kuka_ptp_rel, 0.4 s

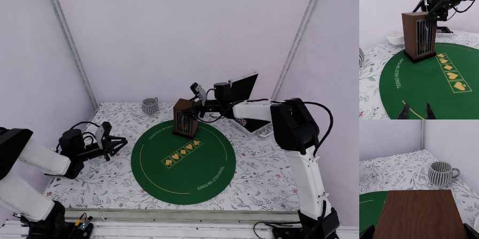R joints 27 130 98 11 -40 -13, 501 -21 172, 34 90 -28, 93 -36 0, 95. L joints -5 89 16 59 49 10, 313 249 123, 57 -80 -15, -81 -58 0, 18. Camera -167 -1 655, 76 2 -65, 2 -100 0

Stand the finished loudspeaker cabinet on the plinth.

R: PTP_REL {A1 -2.71, A2 -6.86, A3 -5.30, A4 -2.63, A5 -2.54, A6 -1.31}
L: GRIP(17.7)
